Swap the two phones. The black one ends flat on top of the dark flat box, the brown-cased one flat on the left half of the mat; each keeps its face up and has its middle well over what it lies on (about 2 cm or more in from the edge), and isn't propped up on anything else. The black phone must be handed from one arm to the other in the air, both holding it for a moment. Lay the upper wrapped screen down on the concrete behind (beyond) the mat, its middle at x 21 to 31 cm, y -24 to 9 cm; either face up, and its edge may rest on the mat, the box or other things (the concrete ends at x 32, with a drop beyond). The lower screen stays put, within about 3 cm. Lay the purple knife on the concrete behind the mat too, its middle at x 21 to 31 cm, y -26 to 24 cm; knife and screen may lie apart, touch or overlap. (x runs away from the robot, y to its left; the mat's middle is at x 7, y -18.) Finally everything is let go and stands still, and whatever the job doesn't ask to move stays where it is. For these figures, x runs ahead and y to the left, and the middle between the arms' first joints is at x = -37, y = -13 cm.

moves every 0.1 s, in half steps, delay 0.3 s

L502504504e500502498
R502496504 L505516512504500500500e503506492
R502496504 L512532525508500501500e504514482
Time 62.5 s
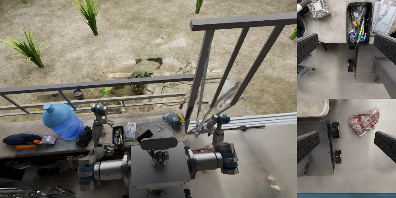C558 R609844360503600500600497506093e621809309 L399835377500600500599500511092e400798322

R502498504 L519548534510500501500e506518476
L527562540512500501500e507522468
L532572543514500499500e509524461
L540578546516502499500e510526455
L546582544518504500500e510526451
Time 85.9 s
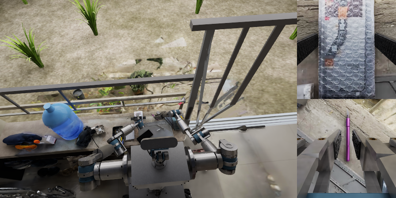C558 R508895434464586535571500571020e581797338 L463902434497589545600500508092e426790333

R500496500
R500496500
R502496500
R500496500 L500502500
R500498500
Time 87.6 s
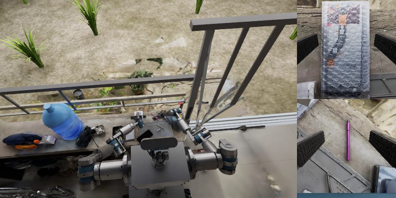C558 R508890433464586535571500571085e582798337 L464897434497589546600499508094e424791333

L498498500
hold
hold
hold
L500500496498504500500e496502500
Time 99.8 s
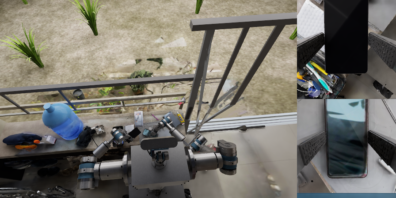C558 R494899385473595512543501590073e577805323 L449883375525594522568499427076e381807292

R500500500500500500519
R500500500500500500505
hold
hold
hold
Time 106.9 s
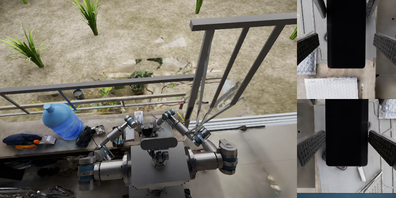C558 R493884384463593497492500600076e585800336 L482880384534594503509500400092e402800322

hold
hold
hold
R509504509498506500490e506502501
R539510535498524500490e522508496
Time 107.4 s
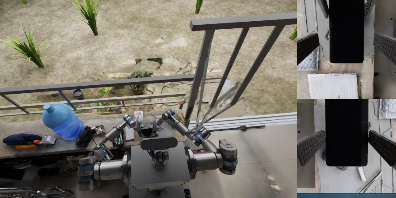C558 R493884384463593497492500600076e585800335 L481876384534594503509500400092e400799322

R581518567498544500490e545514488
R621526591496560500490e562518483
R654528603498572498490e574518480
R676526605500576498490e578516477
R685520596502572498490e576512474
R676512579504564498490e568508476
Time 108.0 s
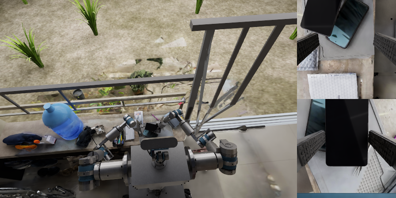C558 R513888400464593508530503595076e595803333 L481876384534594503509500400092e400799322

R644504558504548498490e554504478
R591502534502528498490e531500489
R533500513500510498490e510500497
R506498503
hold
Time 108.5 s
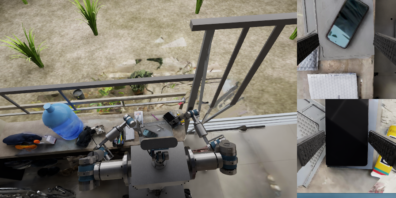C558 R556892420477593528578500563076e613806326 L481876384534594503509500400092e400799322

hold
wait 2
R501510494
R501520490
R501516492
R500508496
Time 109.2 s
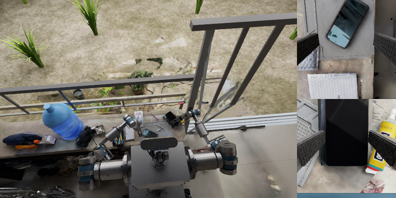C558 R558892422478593529579500561076e614806326 L481876384534594503509500400092e400799322

R500506498
R500508498
R500508496
R500504498500500500518
R500502500500500500518
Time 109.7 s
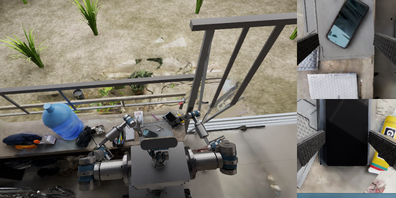C558 R559895420478593529580500561076e614806325 L481876384534594503509500400092e400799322

R500500500502500500516
R500500500500498500505
hold
hold
hold
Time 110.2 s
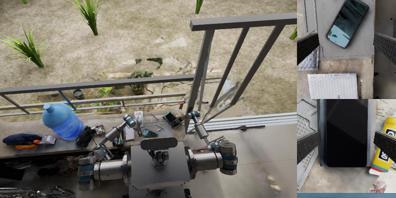C558 R558896420478593529579500561092e614806324 L481876384534594503509500400092e400799322

R500488498
R500476498
R498482500
R502482500
R502474500
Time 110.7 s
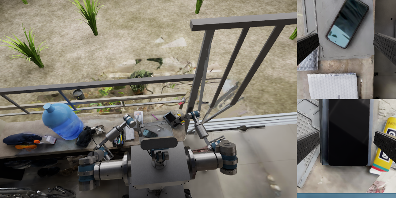C558 R558894419477593529579500562092e614806325 L481876384534594503509500400092e400799322

R500482500
R500484500
R500476500
R500482500
R500494502
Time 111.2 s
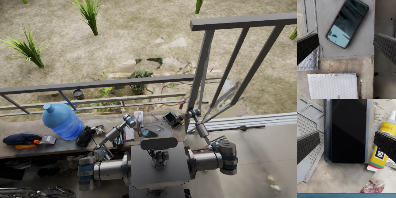C558 R557889419477593529579500562092e615806325 L481876384534594503509500400092e400799322

hold
hold
hold
hold
hold
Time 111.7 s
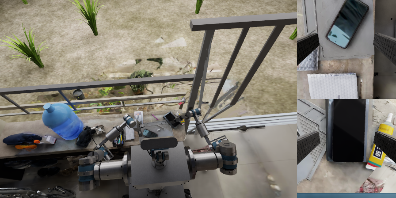C558 R557886420477593529579500562092e615806326 L481876384534594503509500400092e400799322

hold
hold
hold
hold
hold
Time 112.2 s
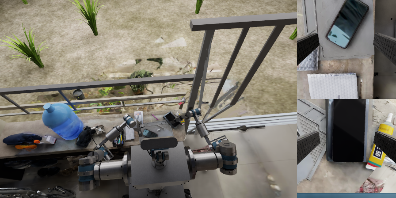C558 R557886420477593529579500562092e615806326 L481876384534594503509500400092e400799322

hold
hold
hold
hold
hold
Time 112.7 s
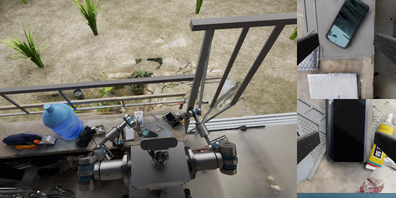C558 R557886420477593529579500562092e615806326 L481876384534594503509500400092e400799322

done
